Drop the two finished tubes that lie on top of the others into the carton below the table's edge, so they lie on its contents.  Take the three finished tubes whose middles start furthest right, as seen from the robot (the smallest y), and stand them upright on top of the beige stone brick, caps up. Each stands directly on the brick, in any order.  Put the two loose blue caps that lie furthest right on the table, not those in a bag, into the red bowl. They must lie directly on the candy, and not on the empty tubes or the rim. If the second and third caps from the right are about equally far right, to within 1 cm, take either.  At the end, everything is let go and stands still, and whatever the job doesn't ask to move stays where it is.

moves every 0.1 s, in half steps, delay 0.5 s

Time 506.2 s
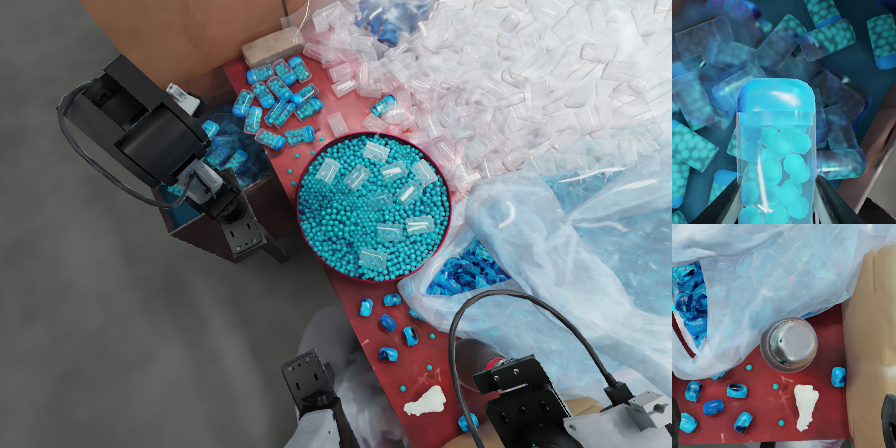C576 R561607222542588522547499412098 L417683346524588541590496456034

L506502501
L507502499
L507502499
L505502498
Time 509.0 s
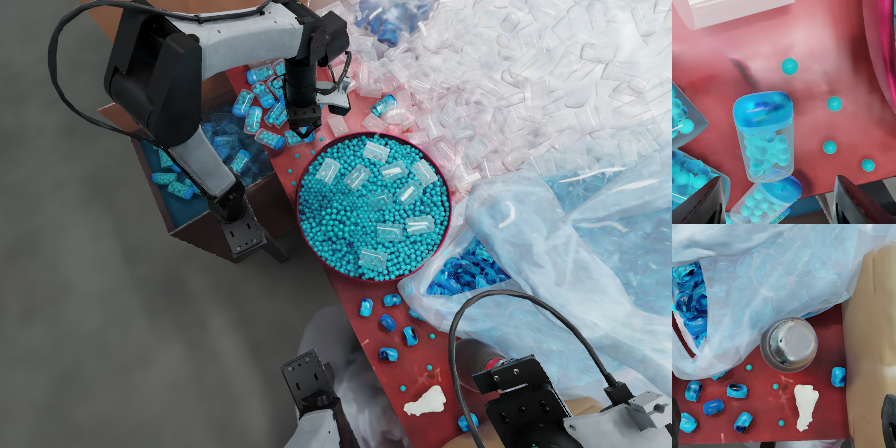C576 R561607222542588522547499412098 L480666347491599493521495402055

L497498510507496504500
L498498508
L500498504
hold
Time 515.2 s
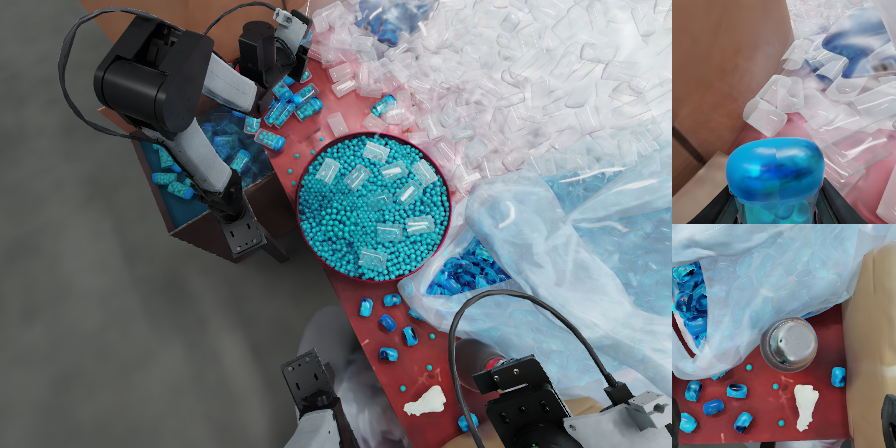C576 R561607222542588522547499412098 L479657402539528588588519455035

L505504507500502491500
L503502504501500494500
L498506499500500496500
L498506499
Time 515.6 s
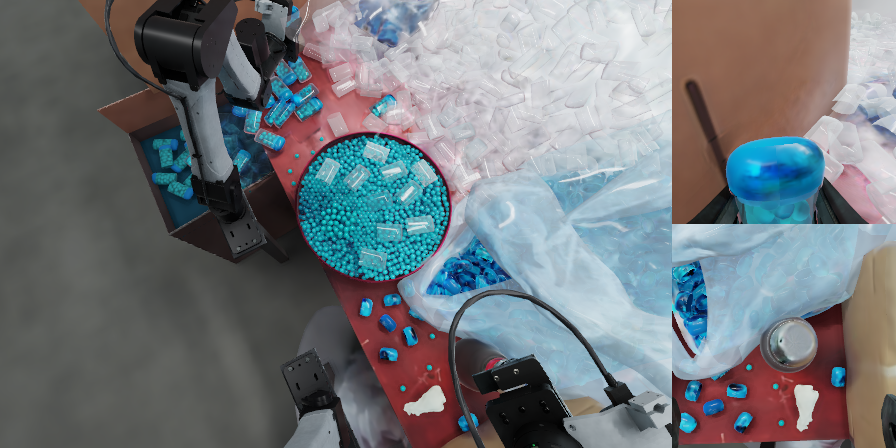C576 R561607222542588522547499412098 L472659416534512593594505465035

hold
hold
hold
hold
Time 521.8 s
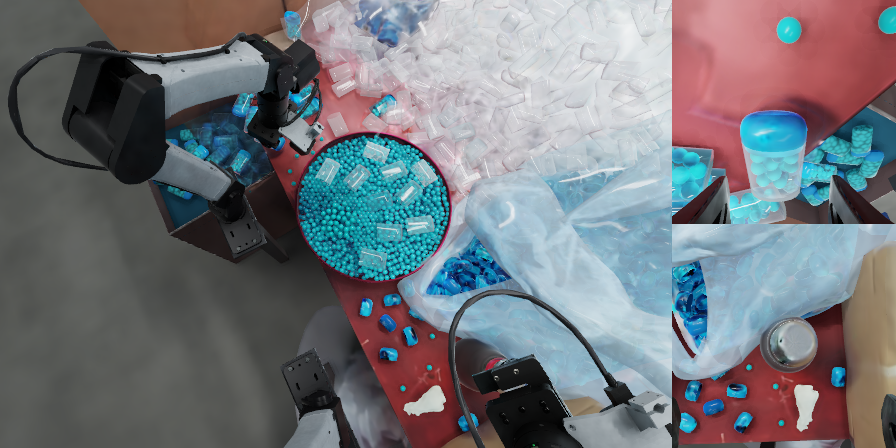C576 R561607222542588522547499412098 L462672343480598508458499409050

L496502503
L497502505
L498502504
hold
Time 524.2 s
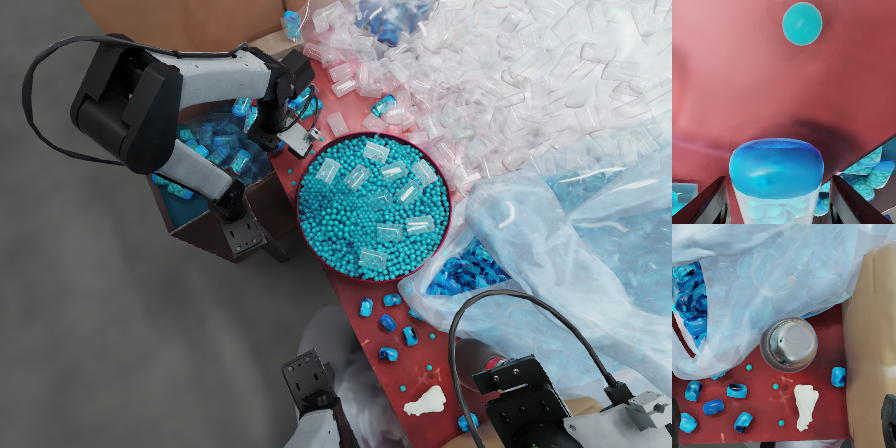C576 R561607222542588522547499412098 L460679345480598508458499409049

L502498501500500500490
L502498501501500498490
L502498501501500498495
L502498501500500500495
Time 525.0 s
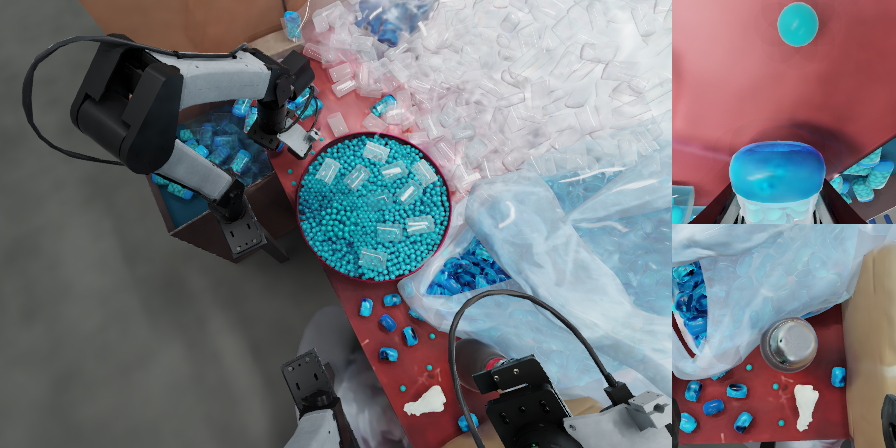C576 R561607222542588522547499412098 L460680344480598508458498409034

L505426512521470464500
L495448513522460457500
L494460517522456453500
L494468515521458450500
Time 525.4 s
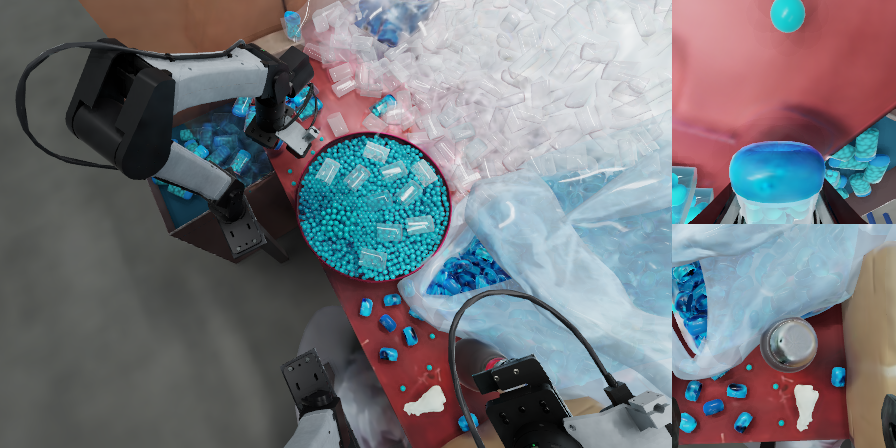C576 R561607222542588522547499412098 L460675345481598509458500409035

L497472519519458449500
L500472522518460448500
L502476526518460447500
L505478530517460446500
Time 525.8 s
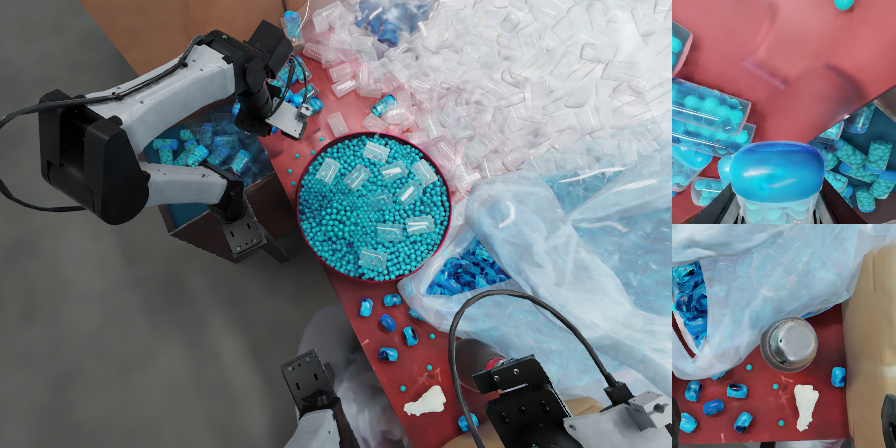C576 R561607222542588522547499412098 L459663347497597522473521406035

L508482533516460443500
L508484538516460443500
L509488543514460442500
L511492548513460439500
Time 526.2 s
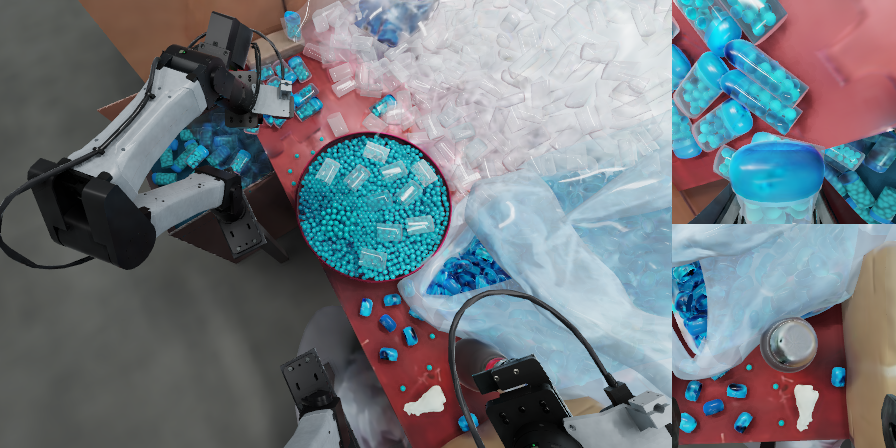C576 R561607222542588522547499412098 L456657352513591540503540408035

L511502557510460437500
L511512562505460437500
L511520575501458437500
L508532585499456436500
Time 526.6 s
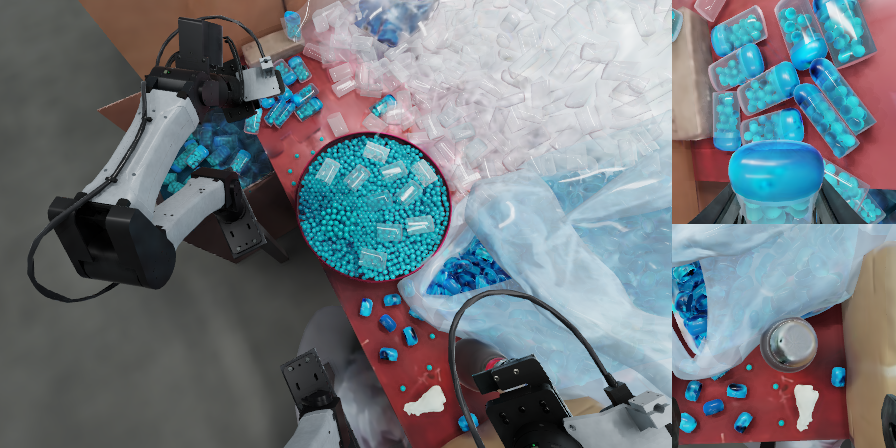C576 R561607222542588522547499412098 L455654361525577558534550420035

L509534597502456436500
L508536603502454436500
L510530613504456435500
L509524619507456434500
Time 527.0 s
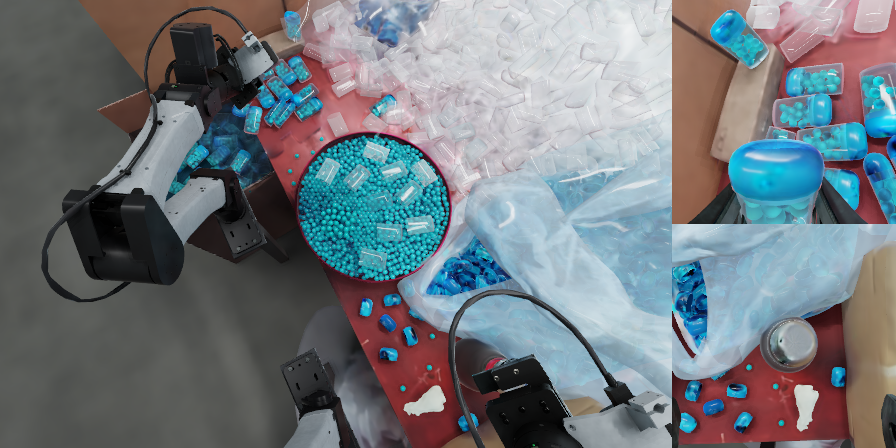C576 R561607222542588522547499412098 L456650374531557576562548439035

L503526607507458438500
L502522598510462445500
L496534556504472462500
L493544526496482478500
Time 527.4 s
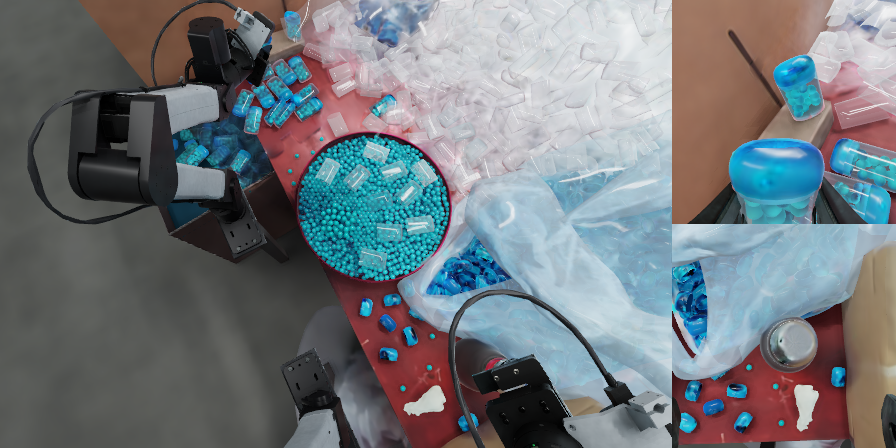C576 R561607222542588522547499412098 L458653393530538588585531458035

L495530511496490487500
L496520507497494492500
L497516505498496495500
L497516505
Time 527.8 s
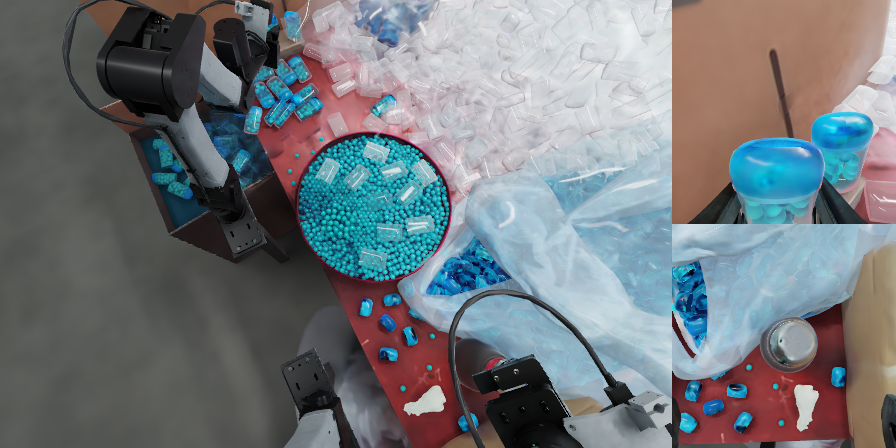C576 R561607222542588522547499412098 L460658408522523595597508475035

L498514504
L498512504
L498510504
L498510504
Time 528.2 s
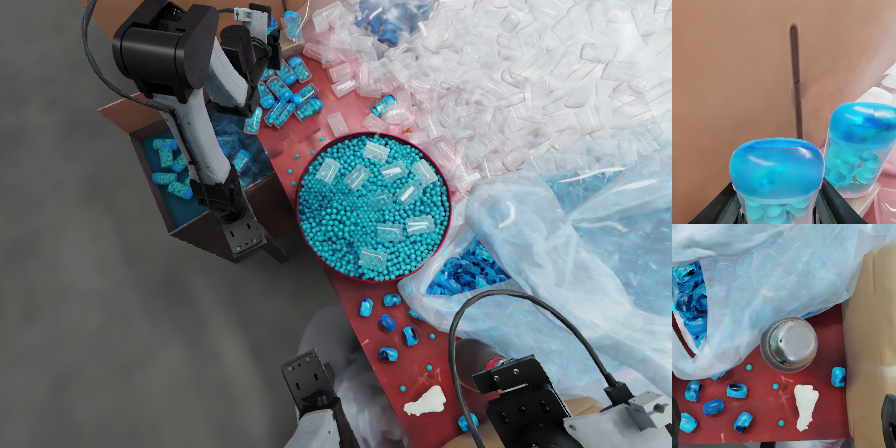C576 R561607222542588522547499412098 L459661410519522596598501480035

L498510504
L498508504
L498502504
L498502504
hold
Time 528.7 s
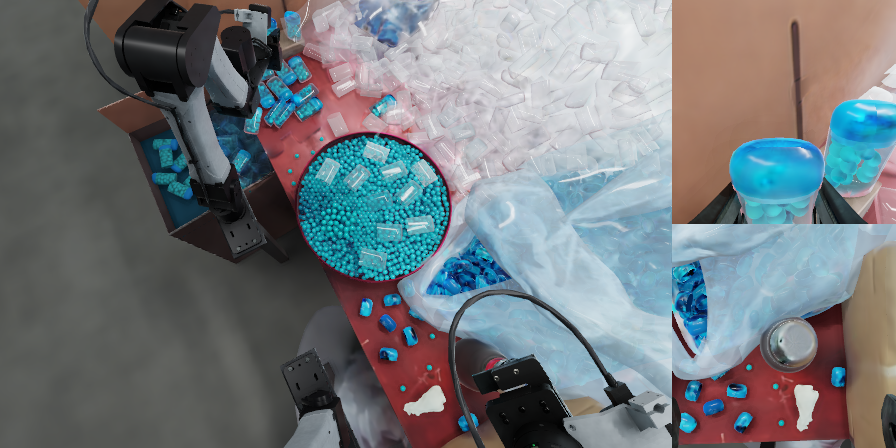C576 R561607222542588522547499412098 L459662410519522596598501481035

hold
hold
hold
hold
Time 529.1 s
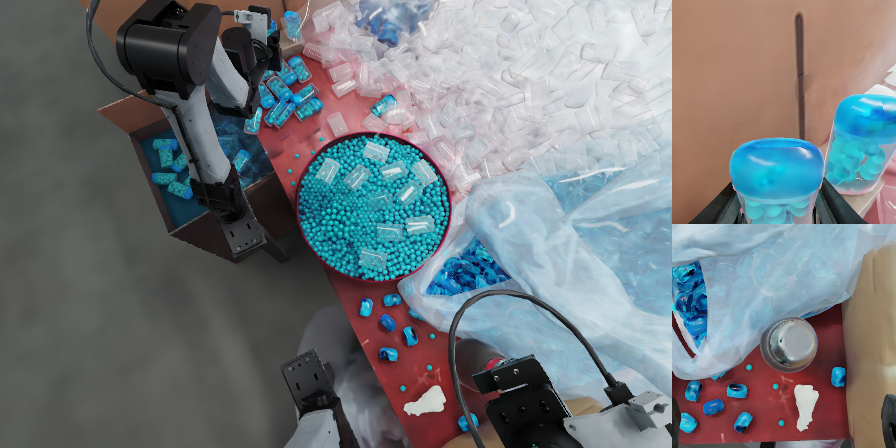C576 R561607222542588522547499412098 L459663410518523596598500481035

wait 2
L502502501499500502514
L502502501499500502512
L500498500500500500506
L502492501
L502492501
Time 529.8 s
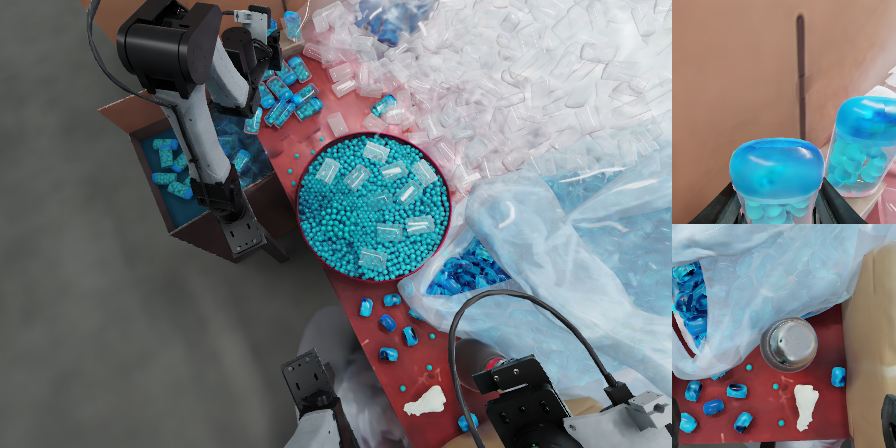C576 R561607222542588522547499412098 L459663411518522596598500482035

L502492501
L498468481505500498500
L495442461509500500500
L497430431506504501505
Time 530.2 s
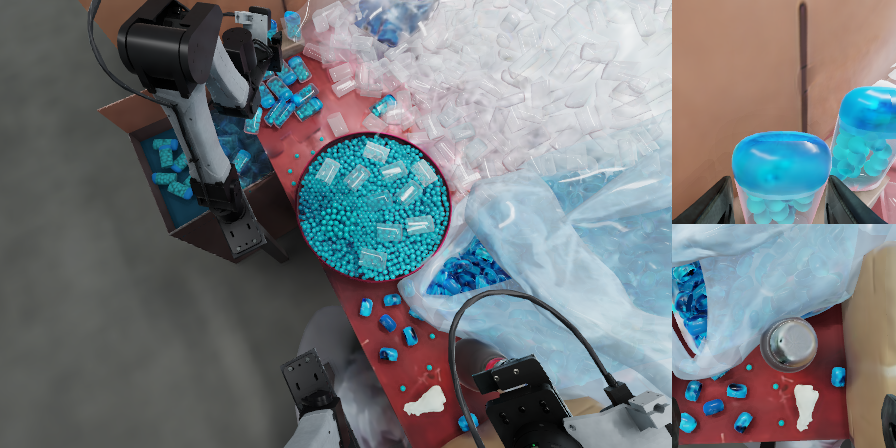C576 R561607222542588522547499412098 L458664410517524595598500482046

L504434410501508503505
L527478390481518515500
L549512379468526524500
L567520384464532531500
L574514396466534532500
L579510412465534534500
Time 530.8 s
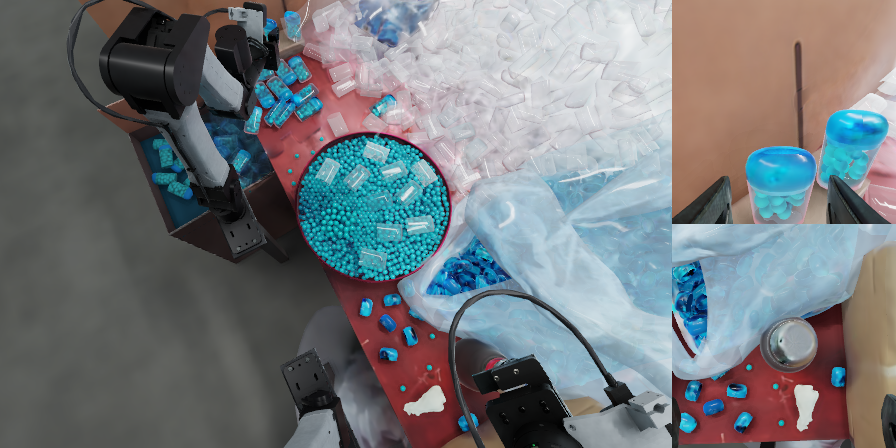C576 R561607222542588522547499412098 L458656404518523596598500482049

L586496429467532533500
L594488447468532531500
L601492457466530532500
L612494474464530531500
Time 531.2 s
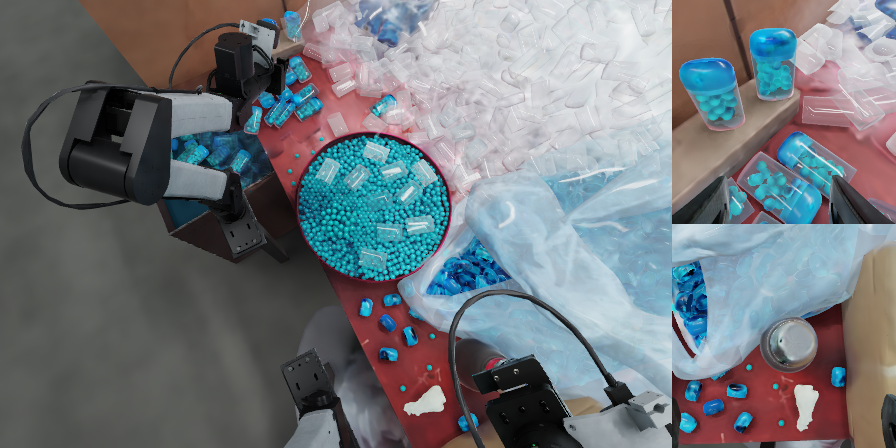C576 R561607222542588522547499412098 L466660384527549583594504467050

L624490485463530528500
L635480504464530526500
L644476518464530526500
L643480519463532528500
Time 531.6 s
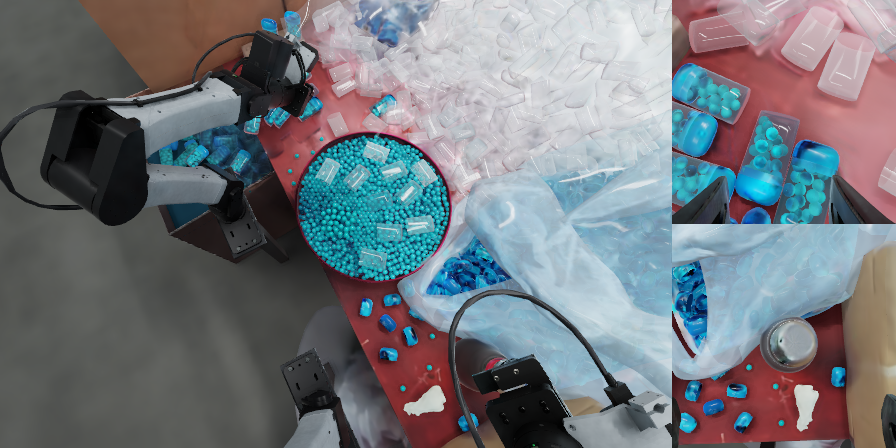C576 R561607222542588522547499412098 L482663369530575559583511445050

L638486515461536527500
L610498500462534526500
L584508489463532524500
L548526486474524516500
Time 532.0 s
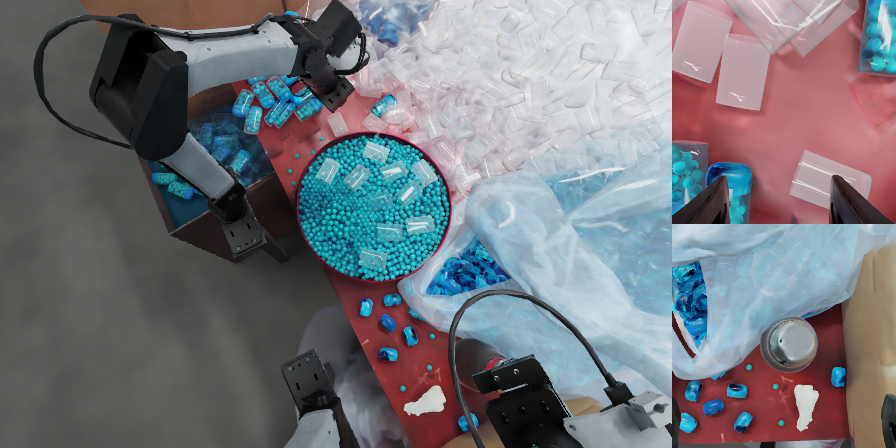C576 R561607222542588522547499412098 L501662366519593532569511428050

L527542491487516507500
L507532490492510503500
L503518490495508502500
L501514489495506502500
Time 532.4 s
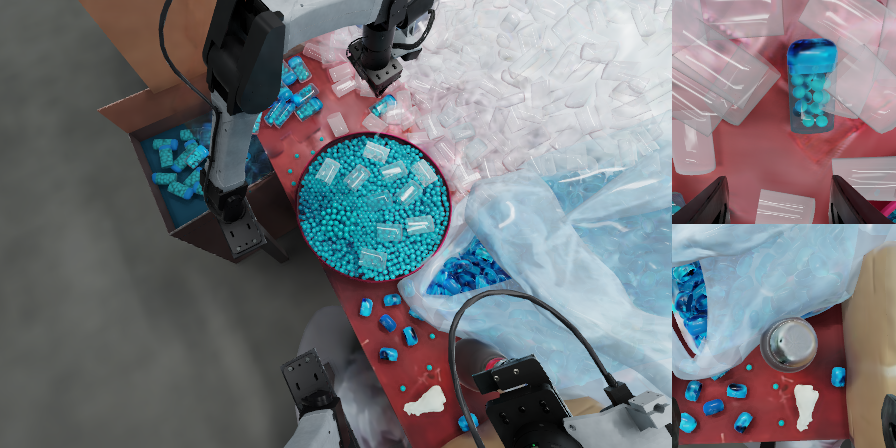C576 R561607222542588522547499412098 L521660369501600507555505417050

L501514489495506502500
L503514490495506502500
L503514490495506502500
L503514490495504502500
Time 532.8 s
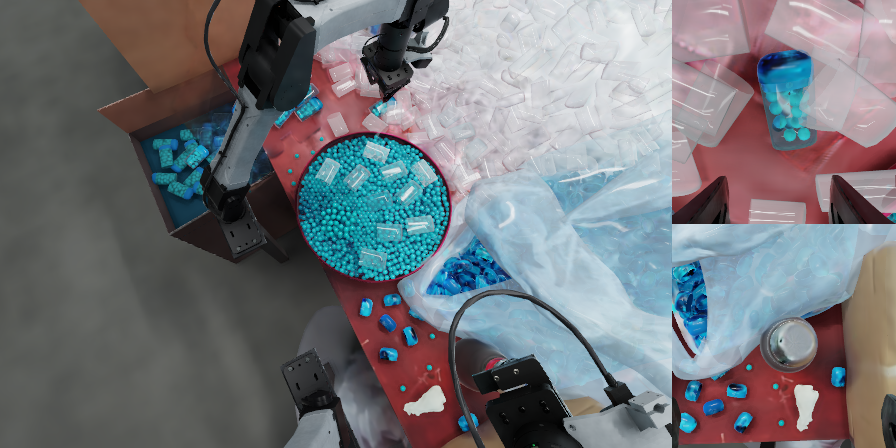C576 R561607222542588522547499412098 L524663369496600500550502413050

L503510490
L501504494
L499502497
L498502499
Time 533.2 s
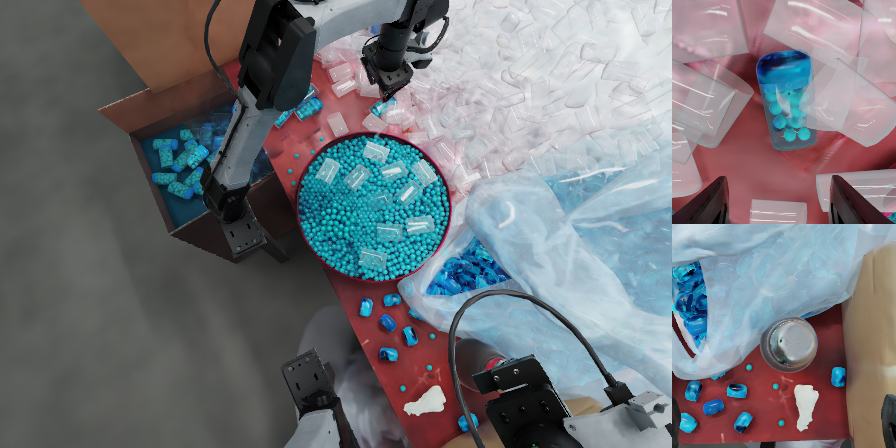C576 R561607222542588522547499412098 L524664368495600500549502413050

hold
hold
hold
hold
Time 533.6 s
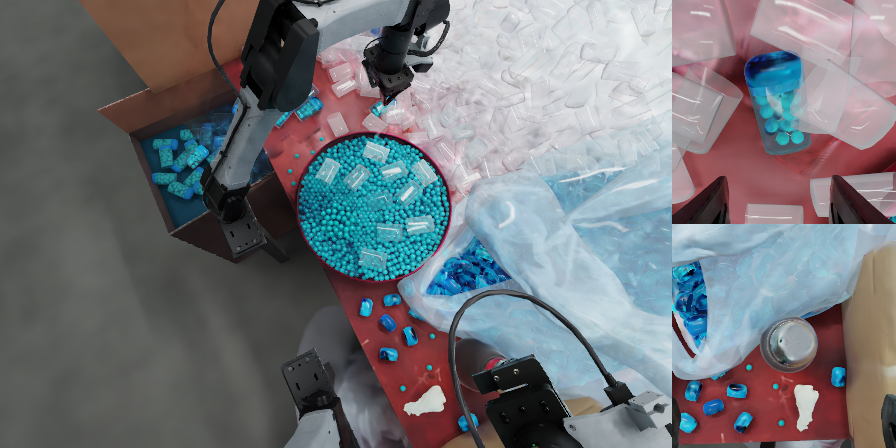C576 R561607222542588522547499412098 L525665367495600498548501412050

L488512496498498495500
L477526493494494490500
L476528490494494490500
L489506499500494487500
L499486506505496487500
L500482504504498488500
L499478506505498491500
L498472508505498491500
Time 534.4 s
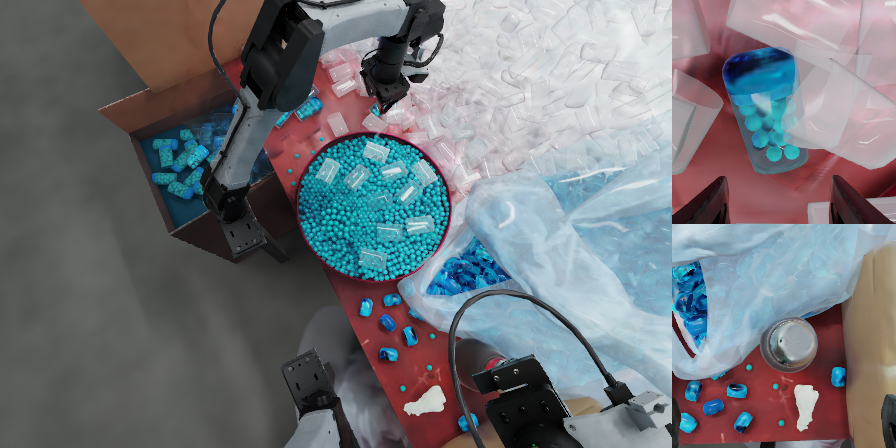C576 R561607222542588522547499412098 L523673365494600494548498412050

L500468509506498492500
L500468509506498492500
L499470511506498492500
L499470511506498492500
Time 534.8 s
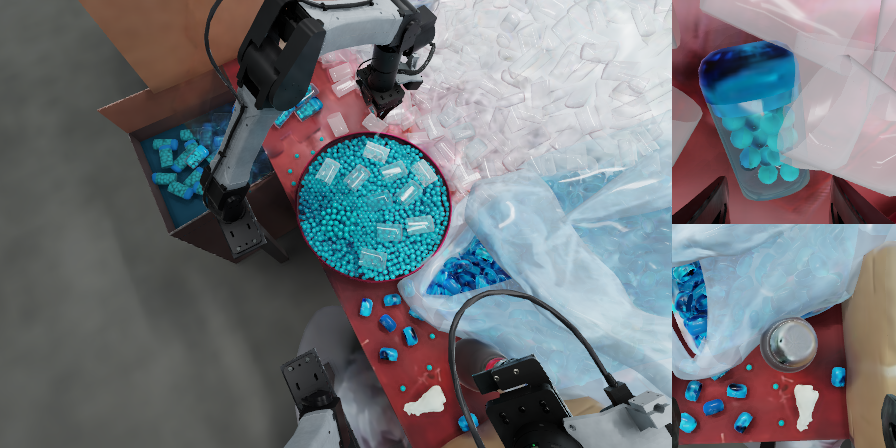C576 R561607222542588522547499412098 L523677364497600493548495413050

L498472508505498494500
L497482505
L499494502
hold
L497504501
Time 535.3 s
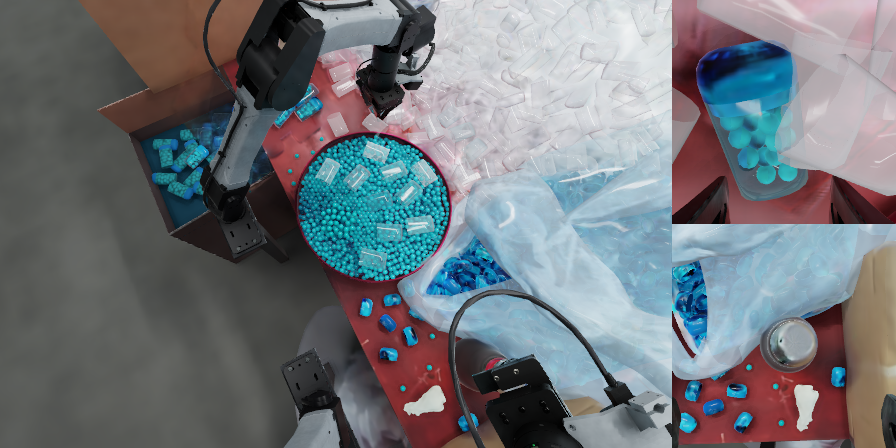C576 R561607222542588522547499412098 L523676364498600493549495413050

L497504501
hold
hold
hold
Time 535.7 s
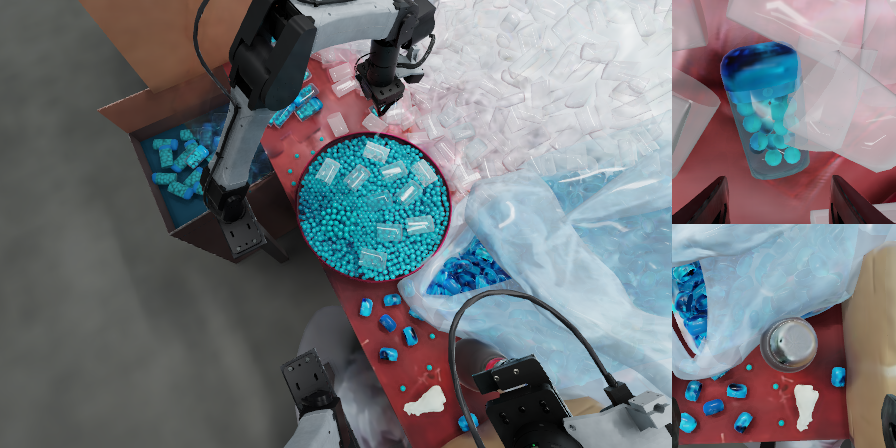C576 R561607222542588522547499412098 L523673365501600495549496413051

L501508503
L500514504
L498514504
L496518500
L497522501
L498524499
L496526498
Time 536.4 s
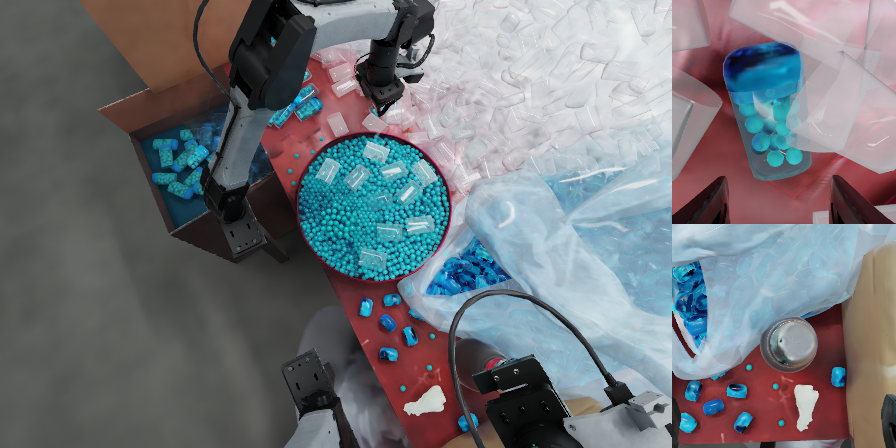C576 R561607222542588522547499412098 L523673366501600496549496413051

L495532497
L495530497
L495528497
L496530498
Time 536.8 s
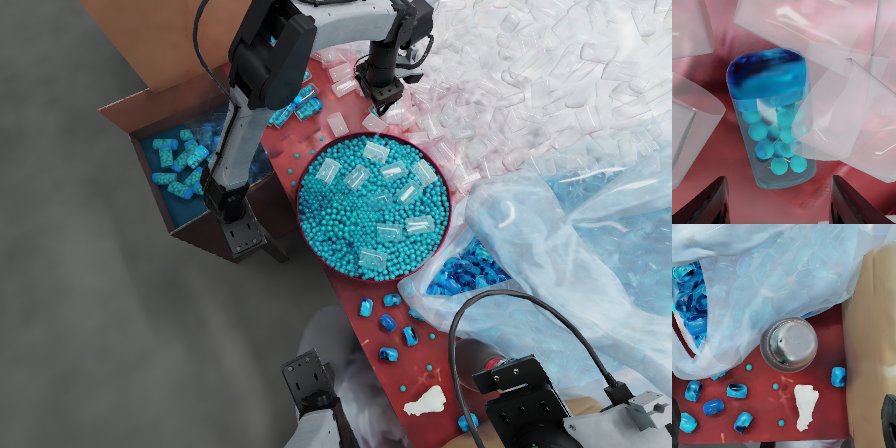C576 R561607222542588522547499412098 L523674366502600496549496413051

L495530497495500504500
L495526497495500504500
L493526496495500506500
L496524495495500504500
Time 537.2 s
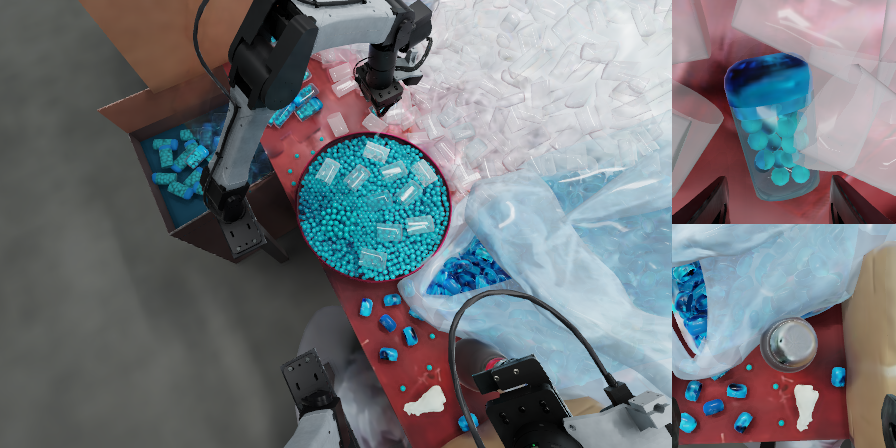C576 R561607222542588522547499412098 L523676366503600497549496413051

L496524495495500504500
L496524495495500506500
L496522495495500504500
L497516496
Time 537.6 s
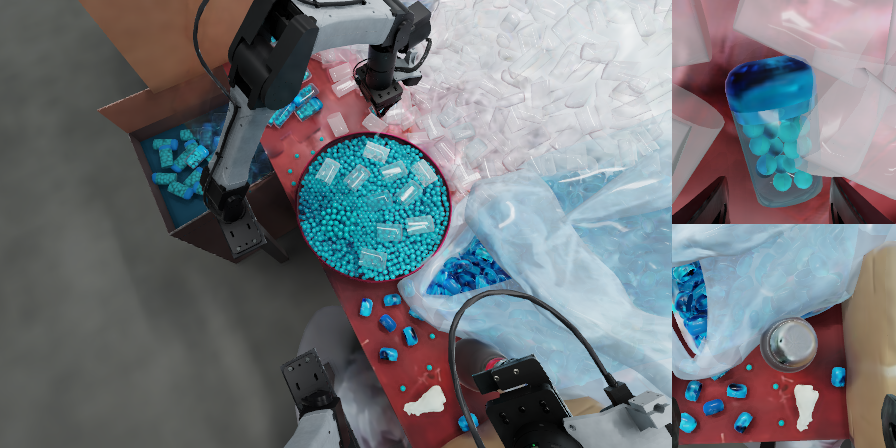C576 R561607222542588522547499412098 L523677367503600497549496413051

L499504497
hold
hold
L500502500500500500495
L500502500499500502495
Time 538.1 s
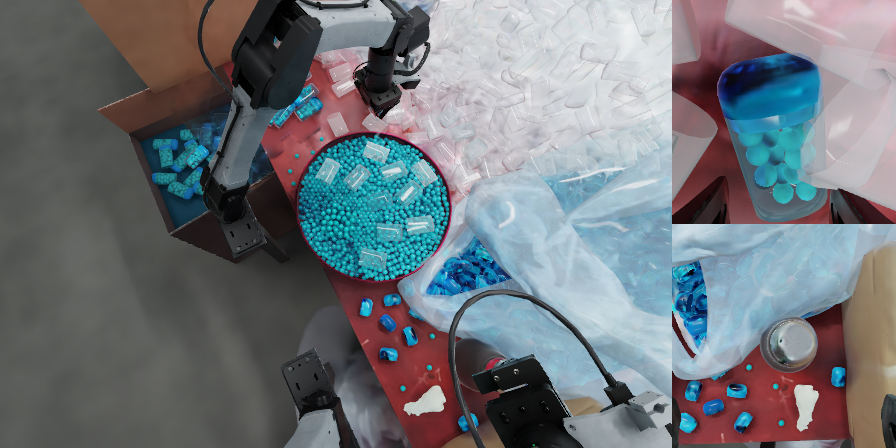C576 R561607222542588522547499412098 L523679366501600496549496413051

L500502500499500502490
L500500500500500500490
L502496501500500500490
L502496501500500500490
L502496501501500498490
